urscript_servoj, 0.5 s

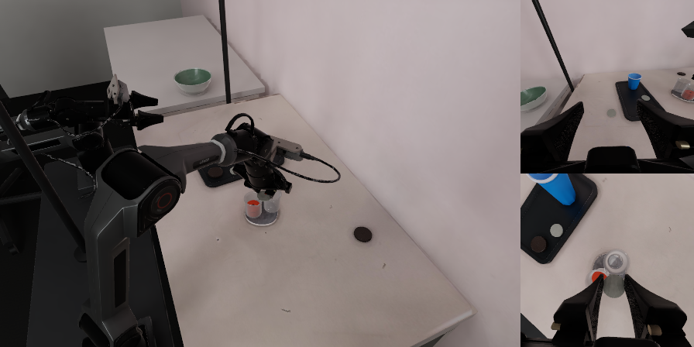R joints 28 109 -81 3 48 -13, 380 -76 100, 26 23 -94, 65 -76 -1, 35. L joints -2 -1 1 5 17 -7, 184 294 165, 97 0 -26, 0 -100 -1, 94. Camera 142 -600 702, 29 67 -69, 92 -39 0
servoj([0.4892, 1.9000, -1.4115, 0.0511, 0.8341, -0.2287]) # right
rq_move(161) # right
servoj([-0.0332, -0.0100, 0.0231, 0.0789, 0.3023, -0.1138]) # left
rq_move(0) # left

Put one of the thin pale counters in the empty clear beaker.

servoj([0.4947, 1.9201, -1.4768, 0.0407, 0.8523, -0.2108]) # right
rq_move(195) # right
